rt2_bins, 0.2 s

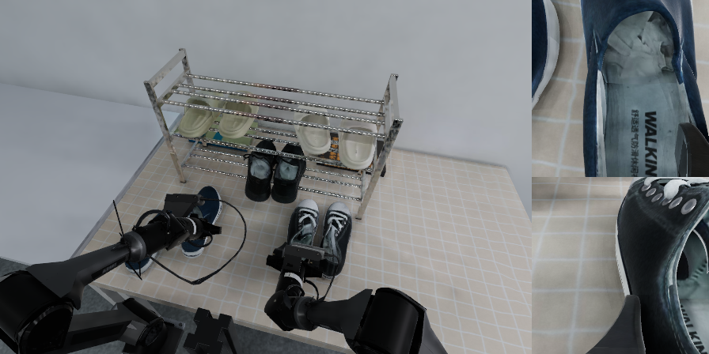R 290 -8 70, 90 -2 -44, 0 -100 5, 70. L 271 270 96, 55 4 -84, 15 -99 6, 10. Camera -96 -20 789, 65 18 -74, 27 -96 0

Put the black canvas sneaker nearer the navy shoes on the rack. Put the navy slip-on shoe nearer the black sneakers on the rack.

0 127 120 153 129 130 135 180 133 129 149 129 129 109 255
